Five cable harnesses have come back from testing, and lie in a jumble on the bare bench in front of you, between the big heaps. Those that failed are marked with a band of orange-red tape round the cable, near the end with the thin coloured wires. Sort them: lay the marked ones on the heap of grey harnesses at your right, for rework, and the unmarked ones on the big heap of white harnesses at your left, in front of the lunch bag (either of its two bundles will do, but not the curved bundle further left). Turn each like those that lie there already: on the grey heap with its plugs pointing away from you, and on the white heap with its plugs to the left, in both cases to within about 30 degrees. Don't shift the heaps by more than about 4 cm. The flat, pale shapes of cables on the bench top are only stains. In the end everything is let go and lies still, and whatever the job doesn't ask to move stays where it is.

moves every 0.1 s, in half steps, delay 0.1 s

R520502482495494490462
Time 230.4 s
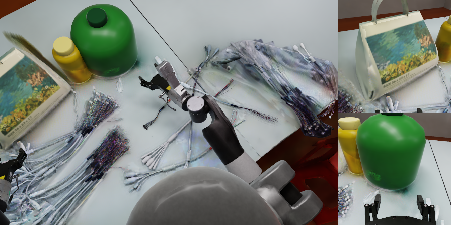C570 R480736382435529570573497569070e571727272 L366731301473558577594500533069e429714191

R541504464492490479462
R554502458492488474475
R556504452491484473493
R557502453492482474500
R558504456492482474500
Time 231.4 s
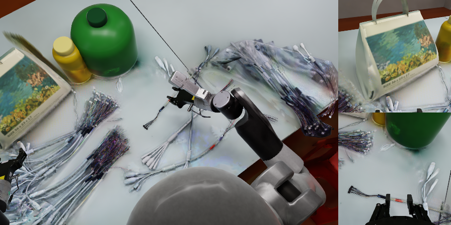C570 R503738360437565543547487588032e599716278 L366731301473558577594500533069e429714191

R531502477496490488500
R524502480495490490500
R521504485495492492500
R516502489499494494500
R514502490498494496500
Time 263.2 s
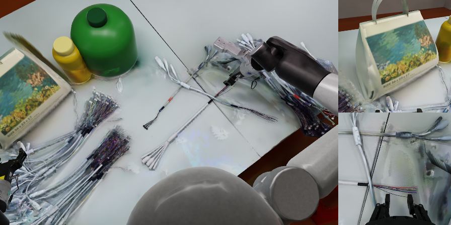C570 R557751381475595520562499579033e618657310 L366731301473558577594500533069e429714191

R454512467503484507500
R464512471502486504500
R468510476502488501500
R475508480502490501500
R482504487501494503500
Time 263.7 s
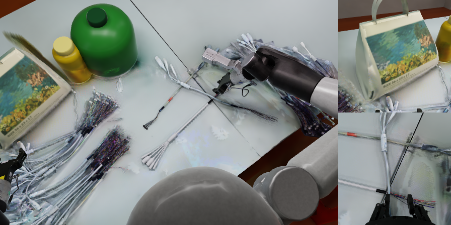C570 R547753374468593520551499586033e618657310 L366731301473558577594500533069e429714191

R488506488501496503500
R487506487502496501500
R488506488500494500500
R487506490
R489506491502496501500
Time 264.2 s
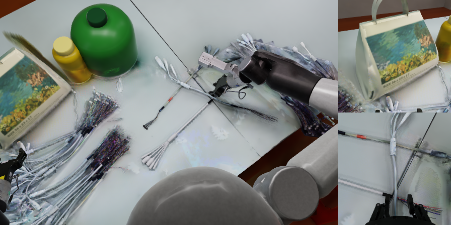C570 R543754372465592519547499588033e617657310 L366731301473558577594500533069e429714191

R488506488502494501500
R495506490
R499504494
R498502496
R498502496
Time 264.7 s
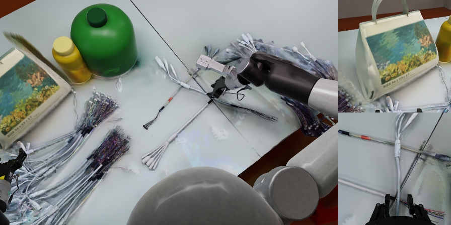C570 R541754371464591519545499589033e617657311 L366731301473558577594500533069e429714191

R499502497
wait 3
R491528506
R483556513
R485564512499502497500
R494540506
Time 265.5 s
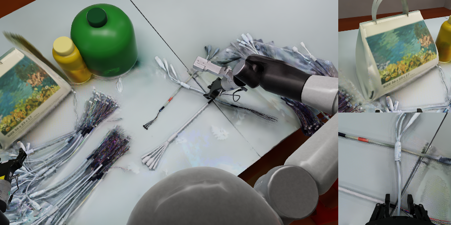C570 R538761372464591520545499589033e613657315 L366731301473558577594500533069e429714191

R499518502
R497520505
R493528507
R497526505
R500518504e492512505
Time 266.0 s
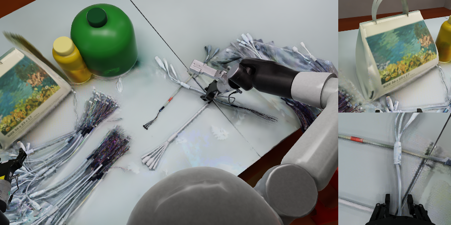C570 R536768373464591520546499589033e607657320 L366731301473558577594500533069e429714191

R501508503500500500466e500510500
R503504499498500499466
R503500502500500500479
R501500503500500500494
R501500503500500500494
